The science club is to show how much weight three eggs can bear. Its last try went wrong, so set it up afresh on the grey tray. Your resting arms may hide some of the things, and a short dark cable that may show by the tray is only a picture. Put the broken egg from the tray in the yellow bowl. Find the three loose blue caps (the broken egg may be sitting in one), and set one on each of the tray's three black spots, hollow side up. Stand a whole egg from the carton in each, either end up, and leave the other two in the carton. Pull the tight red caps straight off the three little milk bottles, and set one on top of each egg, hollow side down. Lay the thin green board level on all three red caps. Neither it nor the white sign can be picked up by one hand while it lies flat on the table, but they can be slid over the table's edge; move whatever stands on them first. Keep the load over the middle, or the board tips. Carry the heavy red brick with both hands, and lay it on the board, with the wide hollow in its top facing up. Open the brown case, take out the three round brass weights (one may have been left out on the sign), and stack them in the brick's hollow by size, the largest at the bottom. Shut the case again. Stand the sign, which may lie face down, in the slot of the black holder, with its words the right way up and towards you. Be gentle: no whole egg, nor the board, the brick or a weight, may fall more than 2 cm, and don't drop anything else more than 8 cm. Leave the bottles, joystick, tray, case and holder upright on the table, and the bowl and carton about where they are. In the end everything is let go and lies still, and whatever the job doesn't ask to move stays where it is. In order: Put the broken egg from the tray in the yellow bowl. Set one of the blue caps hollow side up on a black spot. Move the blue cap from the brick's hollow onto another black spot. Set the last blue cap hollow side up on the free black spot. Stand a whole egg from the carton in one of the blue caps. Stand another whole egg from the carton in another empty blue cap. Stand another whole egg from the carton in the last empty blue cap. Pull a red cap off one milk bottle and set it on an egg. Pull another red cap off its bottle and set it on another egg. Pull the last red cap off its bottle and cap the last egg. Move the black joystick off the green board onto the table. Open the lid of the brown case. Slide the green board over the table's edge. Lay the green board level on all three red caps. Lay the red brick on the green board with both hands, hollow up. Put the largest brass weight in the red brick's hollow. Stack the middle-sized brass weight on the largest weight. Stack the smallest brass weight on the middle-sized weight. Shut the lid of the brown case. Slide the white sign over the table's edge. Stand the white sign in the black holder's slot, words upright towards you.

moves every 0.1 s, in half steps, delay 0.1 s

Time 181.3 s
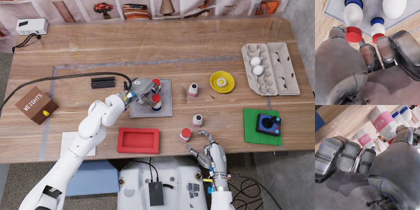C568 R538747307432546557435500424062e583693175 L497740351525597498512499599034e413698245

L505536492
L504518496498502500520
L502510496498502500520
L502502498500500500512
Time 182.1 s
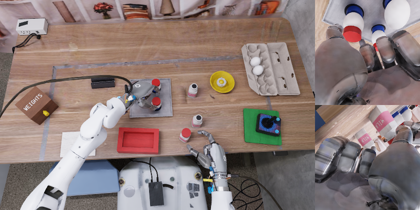C568 R538747307432546557435500424062e583693175 L498746351525597497512500599047e413699244

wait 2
L508476495500504500500
L517452489
L541450459502516502500
L564460429504524504500
L580472404502530506506
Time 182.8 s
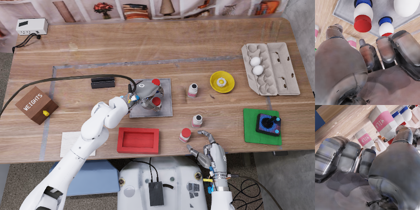C568 R538747307432546557435500424062e583693175 L503739345524597496519500598047e413699244

L586472396502532506506
L584474396502534506500
L586470396502534506500
L569474419504526506500
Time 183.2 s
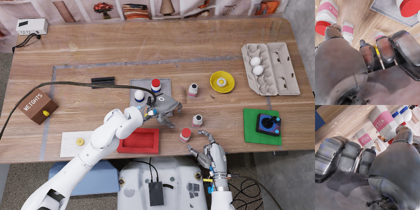C568 R538747307432546557435500424062e583693175 L521733322517598491542501591052e415700244

L555478438504520504500
L527490468500510502500
L509494491
hold
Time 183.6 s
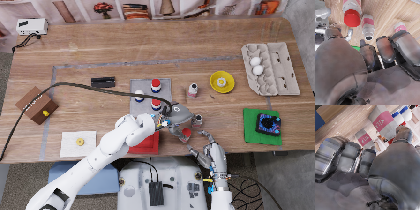C568 R538747307432546557435500424062e583693176 L528730314515598491550500587052e417701245

hold
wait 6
R479514514 L500532496
R457528531 L498564494
R453530534 L497570488
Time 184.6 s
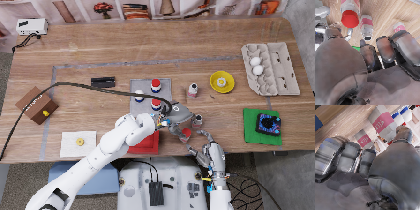C568 R536749309432546557435500424062e582695177 L528733315515599492549500587052e417701245

R459526531 L499554488
R477516518500500500460 L502526494
R487508507500500500460 L502512496
R496504500498500500480 L502502496502502500468
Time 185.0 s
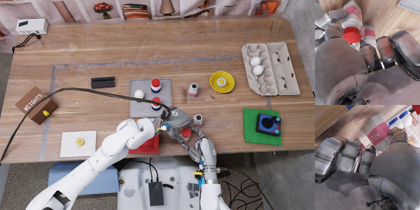C568 R529753314432546558435501424037e578700182 L527742314514599491549501587052e417701243

R498504498498500500489 L502502496502502500468
R498504498498500500489 L502502496500500500488
R500504498498500500489 L502502494500500500492
R500504498 L502502494500502500492
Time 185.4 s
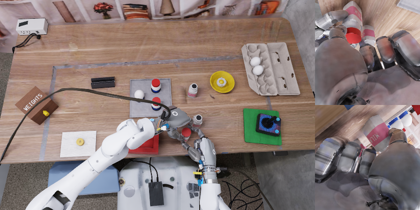C568 R529753314432546557435500424034e578700182 L527742315514599491549500587034e416701243

R498504498 L502502494500502500492
R498504498 L502492494
R500504498 L502484494
R500504498 L504476494
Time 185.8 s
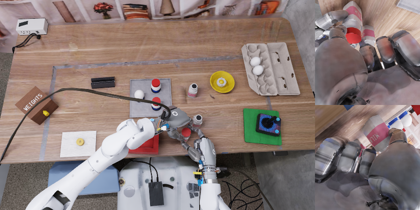C568 R529753314432546557436500423034e578700182 L527741314514599491550501587034e416701243

R500504498 L504474496
R500504498 L504482498
R500504498 L502492500
R500504498
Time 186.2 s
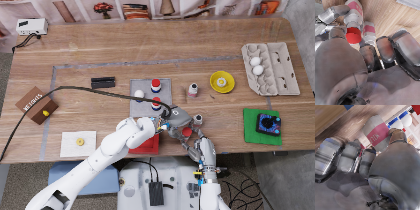C568 R529753314432546557436500424034e578700182 L528738314514599491550501587034e416701244

R500504498
R500504498
R500504498
R500504498
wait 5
R500502498500500500514 L487484511
R500502498500500500510 L474466524
R500502498500500500526 L439478561
